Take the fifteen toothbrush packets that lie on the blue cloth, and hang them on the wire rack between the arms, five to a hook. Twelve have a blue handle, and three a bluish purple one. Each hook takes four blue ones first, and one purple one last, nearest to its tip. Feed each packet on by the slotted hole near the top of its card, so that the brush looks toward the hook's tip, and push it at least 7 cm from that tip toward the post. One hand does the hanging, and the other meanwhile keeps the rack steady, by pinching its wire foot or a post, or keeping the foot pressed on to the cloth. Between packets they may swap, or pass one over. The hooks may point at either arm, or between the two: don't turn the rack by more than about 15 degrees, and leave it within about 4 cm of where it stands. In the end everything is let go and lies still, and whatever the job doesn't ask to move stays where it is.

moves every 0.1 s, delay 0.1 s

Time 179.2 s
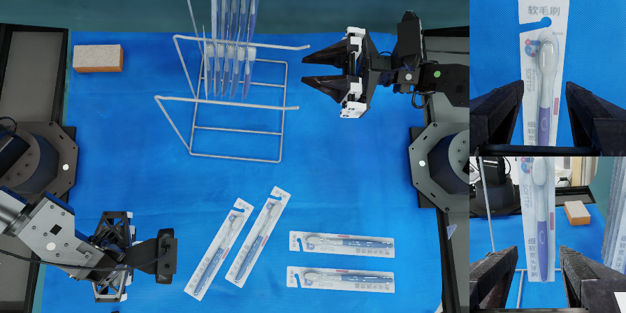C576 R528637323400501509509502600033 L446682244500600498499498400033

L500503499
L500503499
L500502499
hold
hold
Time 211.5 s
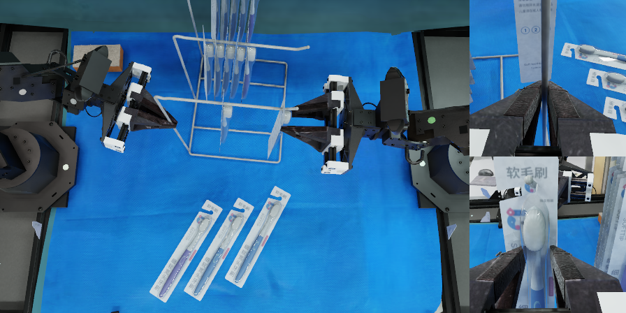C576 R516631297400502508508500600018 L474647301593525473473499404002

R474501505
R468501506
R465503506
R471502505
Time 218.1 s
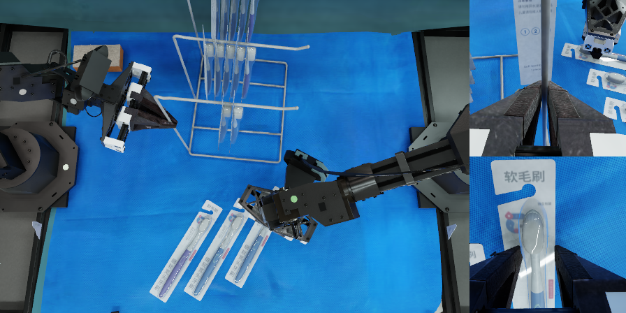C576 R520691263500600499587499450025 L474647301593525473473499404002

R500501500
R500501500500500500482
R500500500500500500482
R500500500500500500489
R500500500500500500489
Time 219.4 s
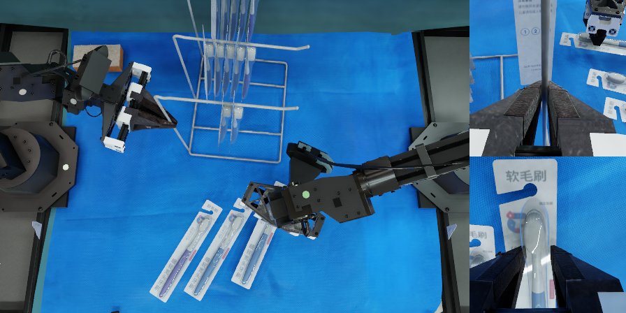C576 R521679266492600501593508464019 L474647301593525473473499404002

R502463533509470522490
R503467533510470522490
R504469531512471522490
R505469530513472523490
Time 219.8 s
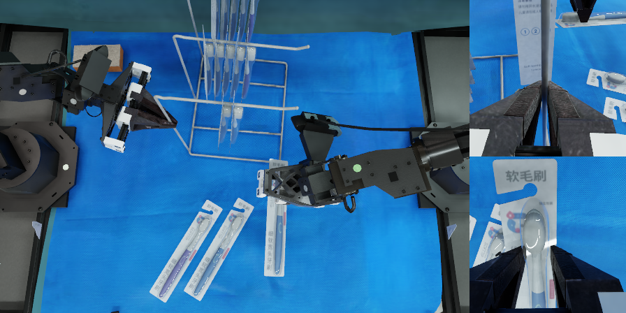C576 R523669276467594504594533503019 L474647301593525473473499404002

R505467529514472524490
R505467529515473524490
R506467528517476524490
R507467527518478525490
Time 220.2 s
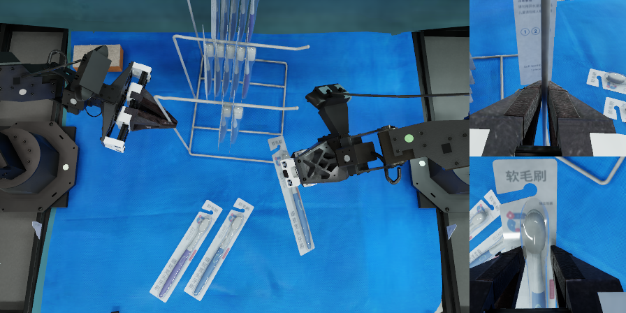C576 R525659285441581503574553542019 L474647301593525473473499404002

R508467524521479525490
R509467522523482526490
R509468517524484525490
R508469515526486525490
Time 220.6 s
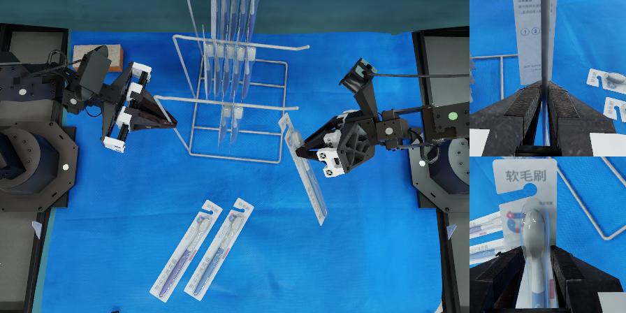C576 R529649292419559503543555572019 L474647301593525473473499404002

R508469511528488525490
R509469509529490524490
R510469507529493524490
R510468508528496524490
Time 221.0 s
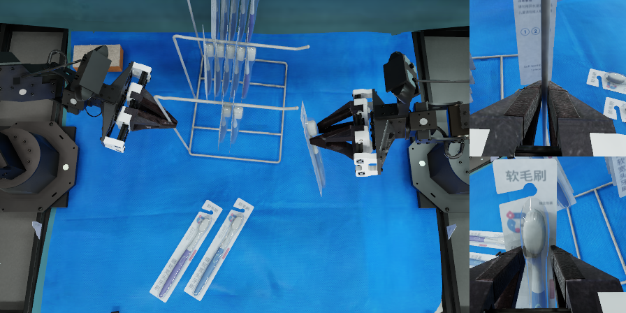C576 R532639295405531504515532593019 L474647301593525473473499404002

R505467507527499522490
R500468507526501520490
R485476506517502514490
R472483503510501508490
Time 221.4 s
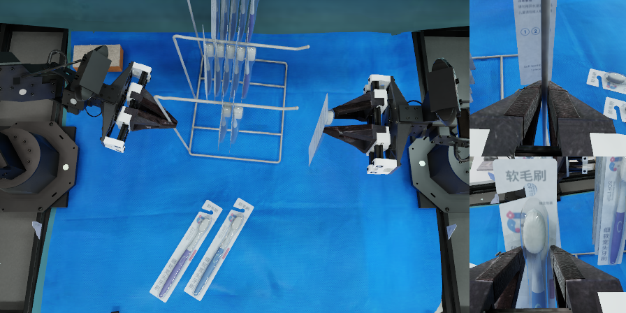C576 R533629297401506508509505599019 L474647301593525473473499404002

R472489502504500504490
R477489501502500504490
R486491501501500503490
R491491501
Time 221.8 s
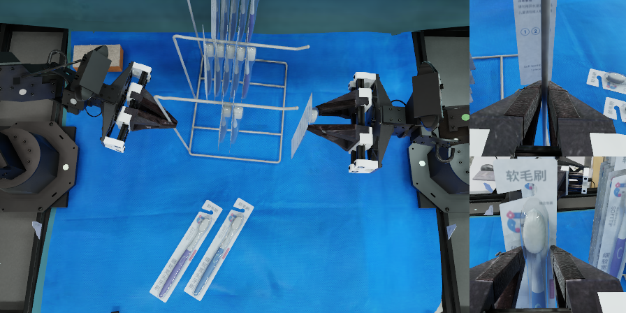C576 R526628297400505508508502600019 L474647301593525473473499404002

R494491501
R495491501
R495491501
R495491501
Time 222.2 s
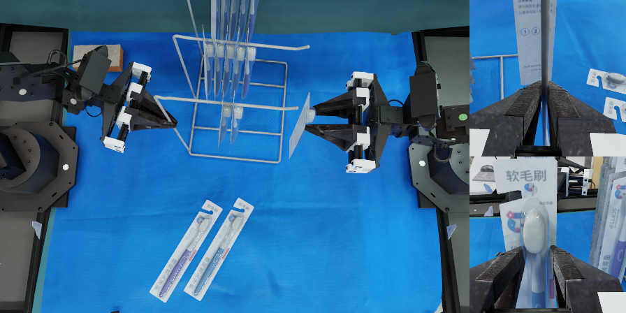C576 R525627297400504508508502600019 L474647301593525473473499404002

R497495501
R498497501
R499498501
hold
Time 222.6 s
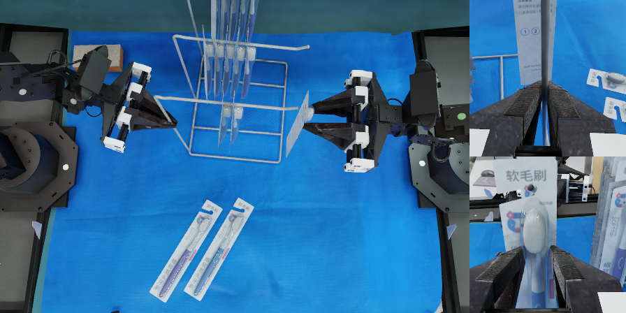C576 R525626297400503508508501600019 L474647301593525473473499404002

hold
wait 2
R497501501
R494503501
R492504501
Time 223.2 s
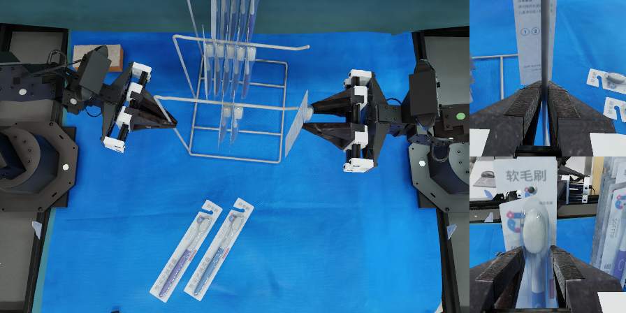C576 R524626297400502508508501600019 L474647301593525473473499404002

R492503501
R493502501
R494502501
R497501501
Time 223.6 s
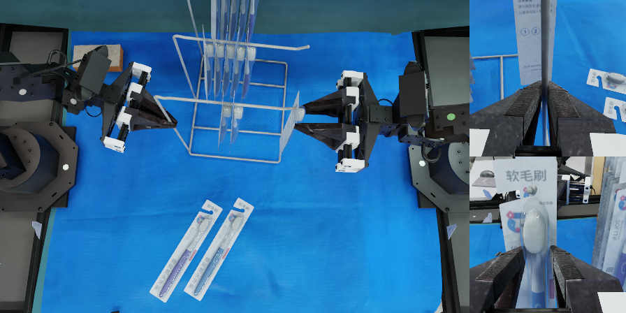C576 R521627297400503508508501600019 L474647301593525473473499404002

hold
hold
hold
R499502501
R499504500
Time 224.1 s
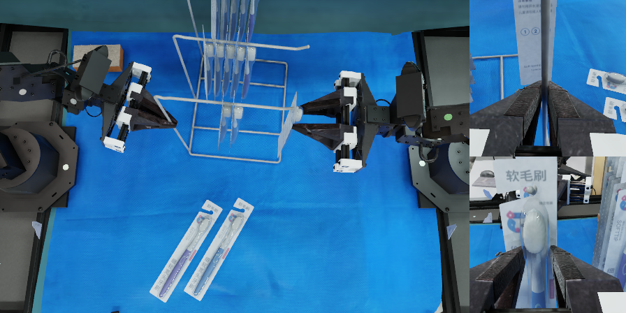C576 R521628297400503508508501600019 L474647301593525473473499404002

R497504501
R496503501
R493504501
R491506502
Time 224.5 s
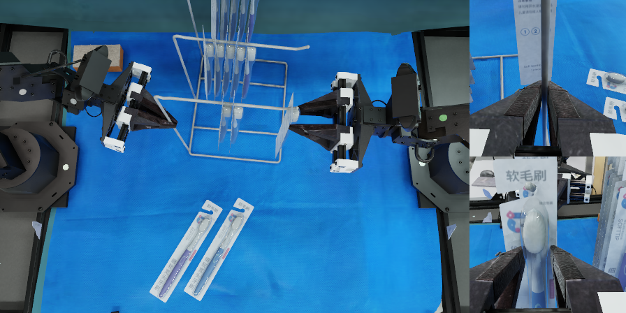C576 R519629297400502508508501600019 L474647301593525473473499404002

R489504502
R488502502
R483501502
R479500503
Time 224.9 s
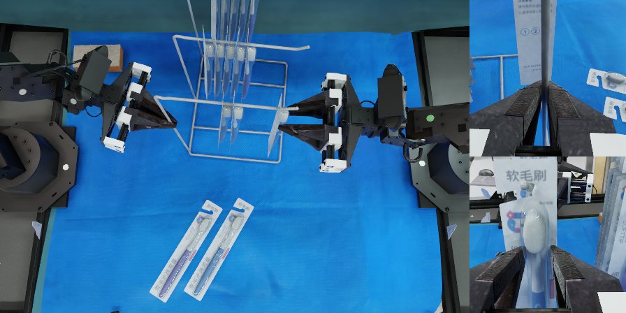C576 R514630298400503508508501600019 L474647301593525473473499404002

R475500504
R473501504
R474501504
R476501503
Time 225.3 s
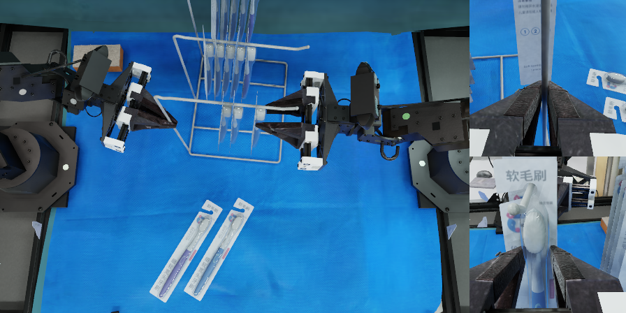C576 R505631299400503508508501600019 L474647301593525473473499404002

R482501503
R486500502
R493500502
R497499501
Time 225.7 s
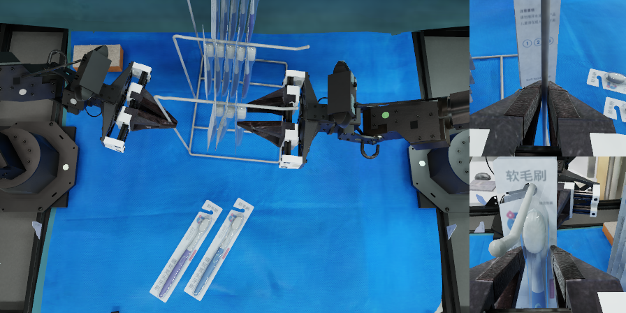C576 R499631299400502508508501600019 L474647301593525473473499404002

R500500501
hold
hold
hold
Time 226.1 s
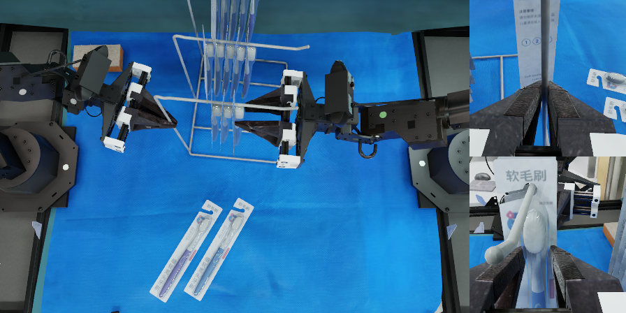C576 R499631299400502508508501600019 L474647301593525473473499404002

hold
R501499500500501500515
R501499500500501500515
R509500499500500500511
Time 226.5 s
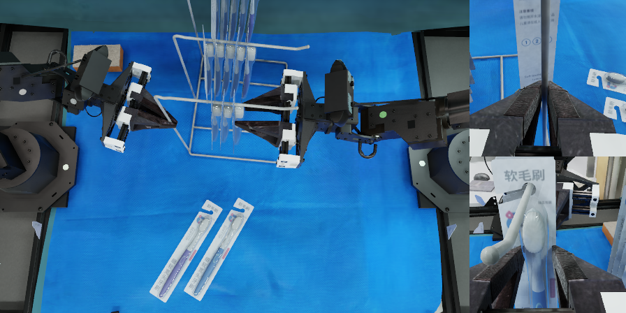C576 R499631300400503509509502600031 L474647301593525473473499404002

R518500497
R537508494496500497500
R552517493491500494500
R539527493480501487500
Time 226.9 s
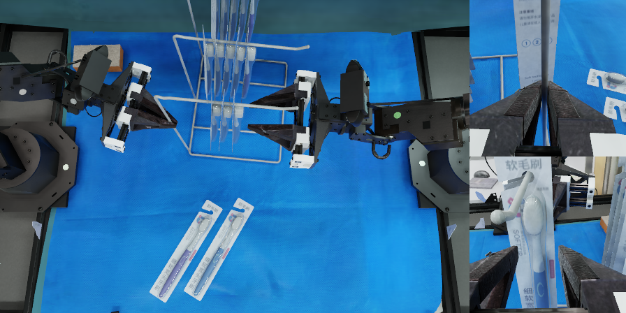C576 R510633300401505509510506599032 L474647301593525473473499404002

R520534492472502482500
R503538490469503479500
R495535489469504478500
R489529487469506478500
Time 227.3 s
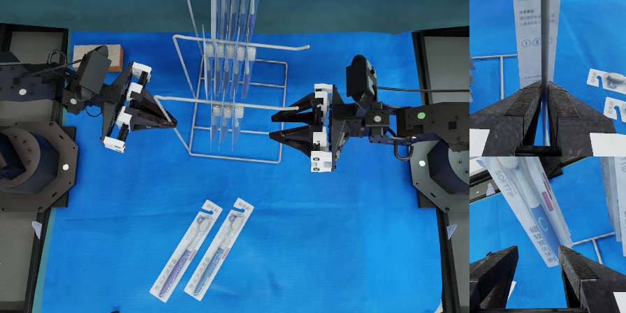C576 R514644298405532508521540589032 L474647301593525473473499404002

R487527486470507478500
R487525482471509478500
R487524480472510477500
R489522476473512476500
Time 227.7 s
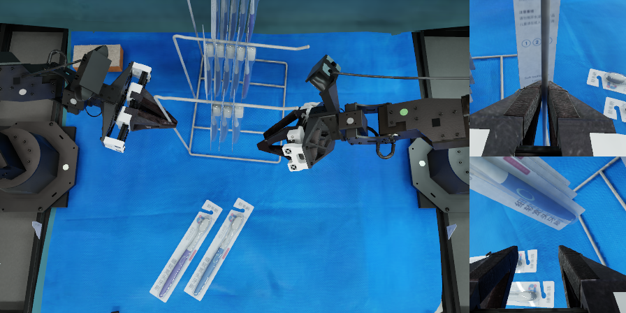C576 R510653294419558502545561565032 L474647301593525473473499404002

R490521474474513475500
R492518470478515475500
R494517467480517475500
R498516458485519475500
